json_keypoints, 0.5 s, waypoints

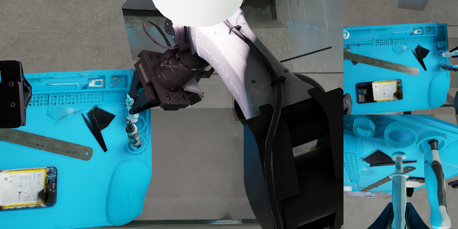R 339 62 98, -27 65 -71, -93 -38 1, 13. L 277 221 302, 45 -1 -89, 0 -100 2, 98. Camera 101 -1 700, 34 0 -94, -1 -100 0
{"right": {"points": [370.9, -16.7, 183.2, 354.0, 67.9, 98.2, 323.1, 55.4, 98.4]}, "left": {"points": [222.8, 222.6, 408.8, 277.3, 161.7, 302.8, 276.8, 279.9, 300.6]}}

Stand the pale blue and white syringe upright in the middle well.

{"right": {"points": [370.8, -16.8, 180.5, 347.1, 65.2, 95.6, 328.6, 57.7, 95.8]}, "left": {"points": [222.7, 222.6, 408.9, 277.3, 161.7, 303.0, 276.7, 279.9, 300.8]}}
